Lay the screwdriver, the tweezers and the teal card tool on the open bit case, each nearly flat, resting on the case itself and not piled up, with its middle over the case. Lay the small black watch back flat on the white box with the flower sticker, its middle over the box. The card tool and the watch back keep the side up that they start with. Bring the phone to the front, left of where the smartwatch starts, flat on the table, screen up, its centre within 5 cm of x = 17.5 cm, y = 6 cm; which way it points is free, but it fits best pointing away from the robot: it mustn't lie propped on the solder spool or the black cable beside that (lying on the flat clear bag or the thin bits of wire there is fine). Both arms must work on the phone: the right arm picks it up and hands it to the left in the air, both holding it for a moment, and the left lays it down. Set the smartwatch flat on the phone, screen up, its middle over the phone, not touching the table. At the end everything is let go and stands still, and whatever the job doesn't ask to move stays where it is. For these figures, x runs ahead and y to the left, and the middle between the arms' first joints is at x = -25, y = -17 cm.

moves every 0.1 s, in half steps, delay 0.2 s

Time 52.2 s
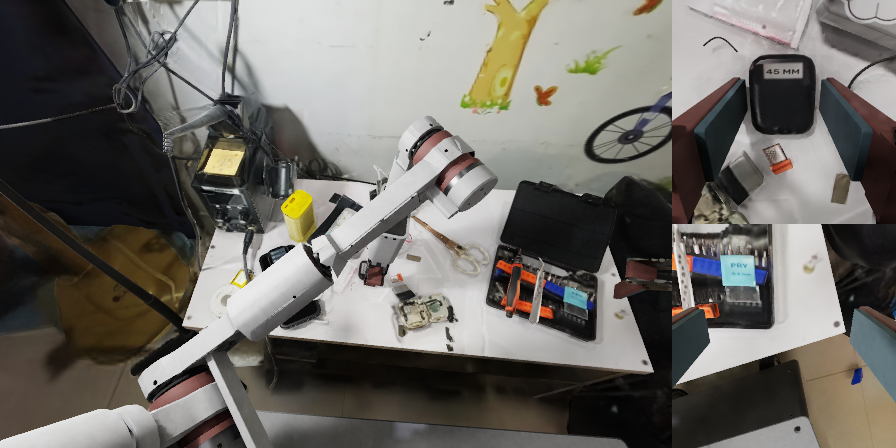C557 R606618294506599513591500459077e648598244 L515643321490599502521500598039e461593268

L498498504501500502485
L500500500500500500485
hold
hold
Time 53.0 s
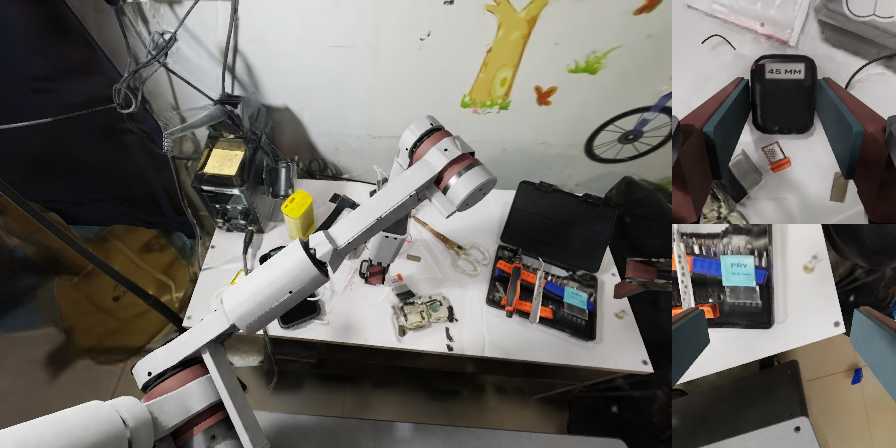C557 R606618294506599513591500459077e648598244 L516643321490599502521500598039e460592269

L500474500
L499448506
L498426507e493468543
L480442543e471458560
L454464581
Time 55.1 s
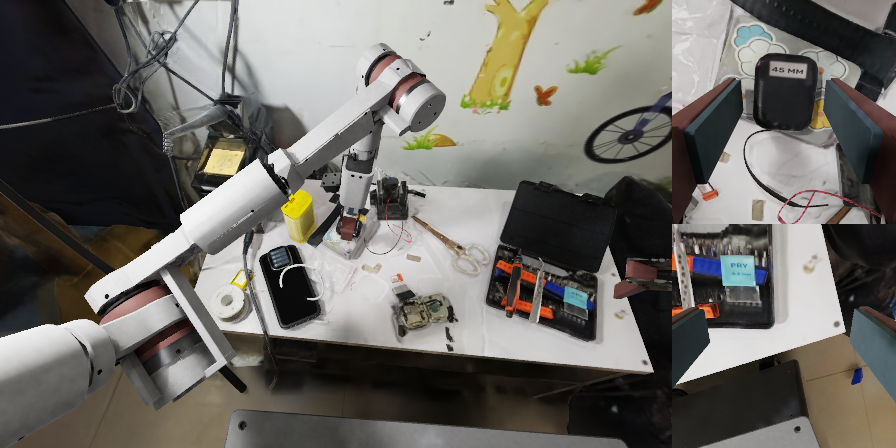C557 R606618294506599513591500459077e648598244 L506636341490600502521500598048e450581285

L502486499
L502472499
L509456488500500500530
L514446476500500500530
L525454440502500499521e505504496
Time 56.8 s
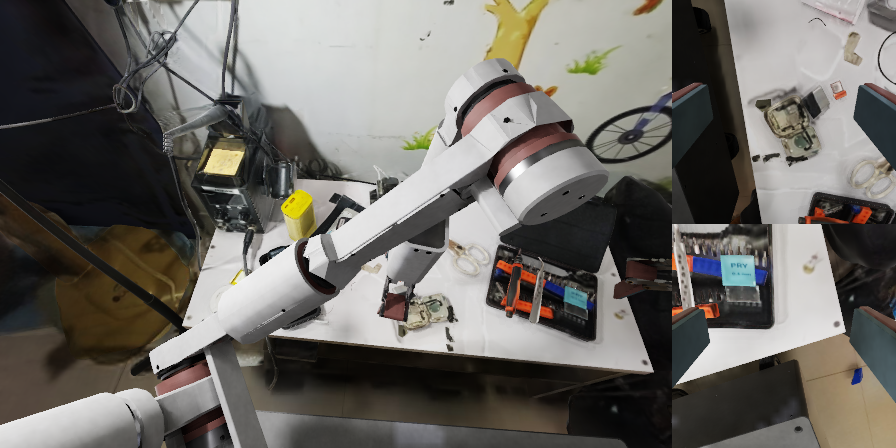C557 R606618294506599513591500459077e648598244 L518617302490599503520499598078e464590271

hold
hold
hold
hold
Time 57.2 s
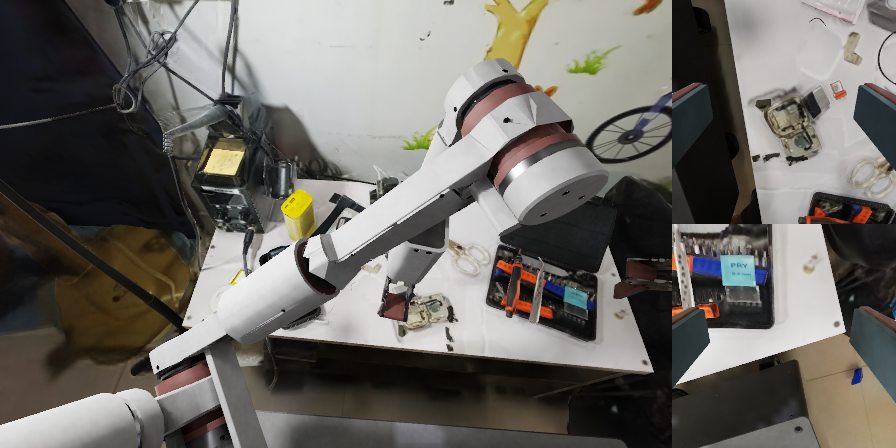C557 R606618294506599513591500459077e648598244 L518617302490599503520499598078e464590271

hold
hold
hold
hold
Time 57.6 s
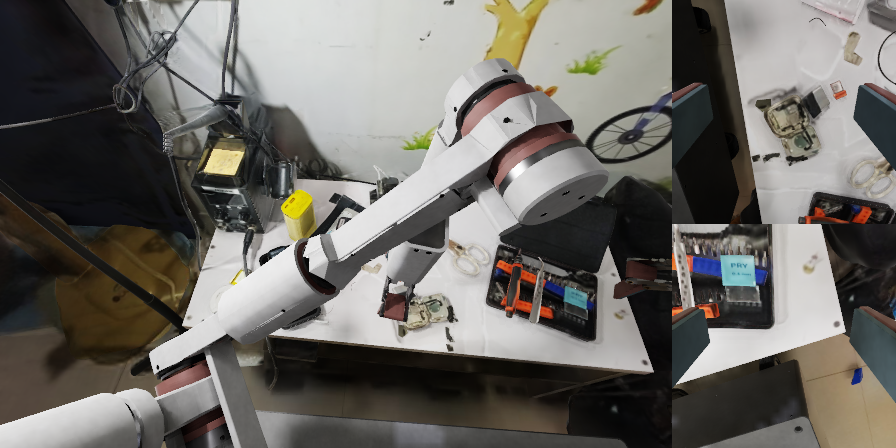C557 R606618294506599513591500459077e648598244 L518617302490599503520499598078e464590271

hold
hold
hold
hold
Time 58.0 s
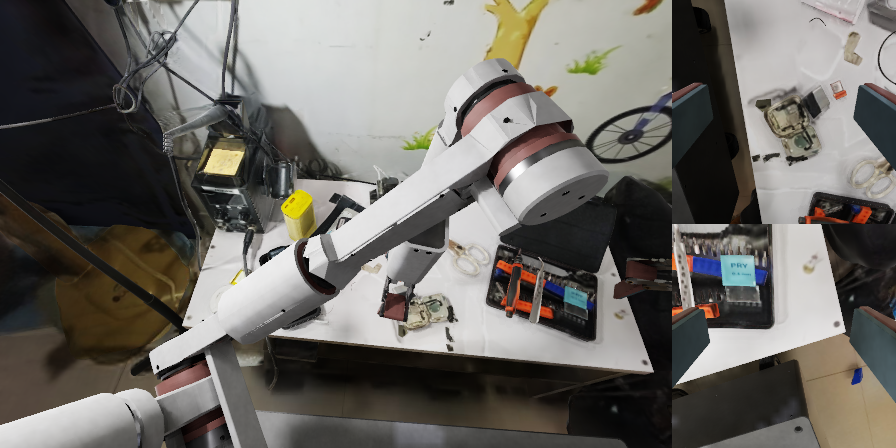C557 R606618294506599513591500459077e648598244 L518617302490599503520499598078e464590271

done
